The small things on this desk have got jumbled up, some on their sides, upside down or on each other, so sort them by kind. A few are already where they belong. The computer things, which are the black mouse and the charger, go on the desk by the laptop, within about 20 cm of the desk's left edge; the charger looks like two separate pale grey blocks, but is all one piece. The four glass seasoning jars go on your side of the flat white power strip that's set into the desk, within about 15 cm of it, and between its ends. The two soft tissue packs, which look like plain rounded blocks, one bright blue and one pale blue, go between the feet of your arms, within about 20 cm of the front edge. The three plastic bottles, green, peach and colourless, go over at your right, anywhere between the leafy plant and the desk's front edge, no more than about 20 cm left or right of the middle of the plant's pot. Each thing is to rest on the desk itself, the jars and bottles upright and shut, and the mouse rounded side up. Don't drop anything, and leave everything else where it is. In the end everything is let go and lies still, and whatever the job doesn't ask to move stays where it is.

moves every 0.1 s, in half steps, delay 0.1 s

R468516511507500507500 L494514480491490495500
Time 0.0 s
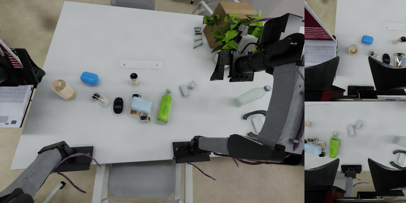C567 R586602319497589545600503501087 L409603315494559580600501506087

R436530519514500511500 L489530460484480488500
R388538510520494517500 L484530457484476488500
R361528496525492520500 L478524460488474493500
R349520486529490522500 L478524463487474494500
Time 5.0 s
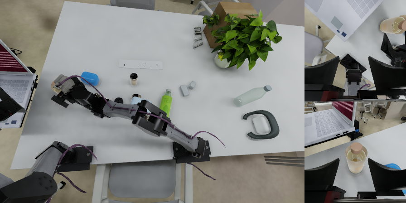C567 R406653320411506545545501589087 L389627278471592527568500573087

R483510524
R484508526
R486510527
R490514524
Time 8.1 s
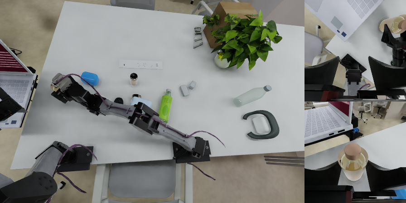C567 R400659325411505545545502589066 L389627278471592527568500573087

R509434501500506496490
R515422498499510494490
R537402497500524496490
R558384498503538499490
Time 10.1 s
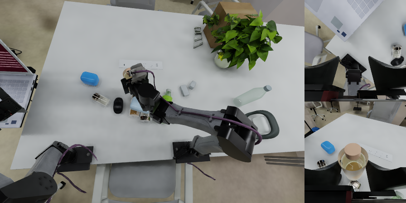C567 R494631333456513589590497544066 L389627278471592527568500573087

R663470507502528504490
R658470506504528505490
R654466506505526508490
R651468507505524508490
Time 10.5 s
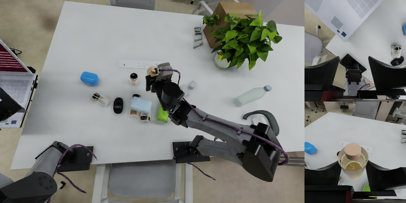C567 R521628336473514595596496528066 L389627278471592527568500573087

R648466507507524507490
R644462507510524506490
R642476503507522504490
R643492501504522500490
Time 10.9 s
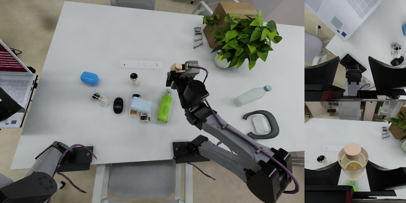C567 R548623340490511599599500510066 L389627278471592527568500573087

R640492502511522502490
R638486505516520501490
R636494509515520498490
R633506509511520497490
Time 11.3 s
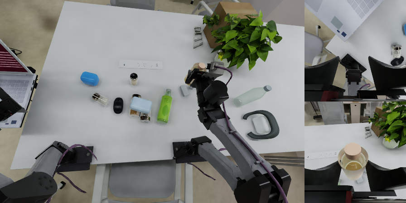C567 R575621343509505599600502491066 L389627278471592527568500573087

R631510513510518495490
R630506514514518492490
R624542504507518493490
R617588493496518495490
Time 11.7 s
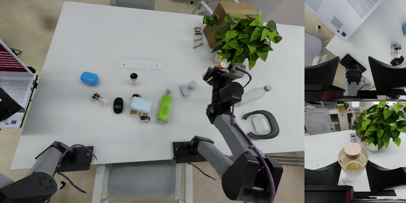C567 R601620347526494596597503475066 L389627278471592527568500573087

R621594502492520497490
R627564515498520496490
R615554512498518496490
R602550509498518496490
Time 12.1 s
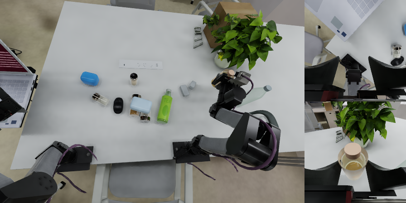C567 R624636348539498592592503461066 L389627278471592527568500573087

R560562502493510500490
R527576498485504505490
R507542497490500501490
R503506499
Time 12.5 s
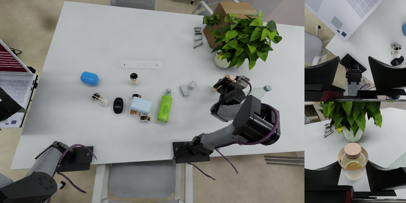C567 R633650348545506589589504455066 L389627278471592527568500573087

R504484498504500493490
R504482498504502493490
R504486498503502495490
R504488498
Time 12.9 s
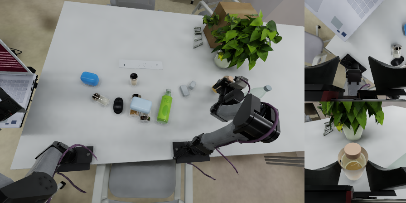C567 R633651348544507589590503456066 L389627278471592527568500573087

R504488498
R504488498
R504490498
R501490498
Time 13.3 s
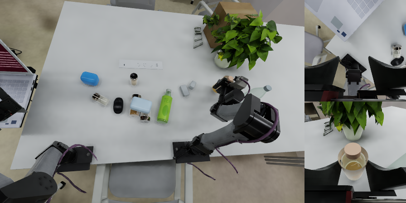C567 R634651348544506589590503456066 L389627278471592527568500573087

R501492498
R501492498
R501492498
R501494498
hold
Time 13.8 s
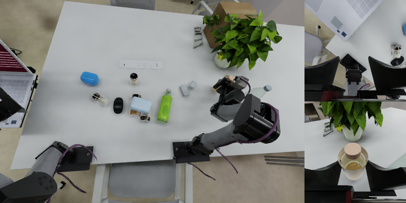C567 R634650348544505589590502455066 L389627278471592527568500573087

hold
hold
R500510500504500498490
R500518500509500494490
R500550500501500498490
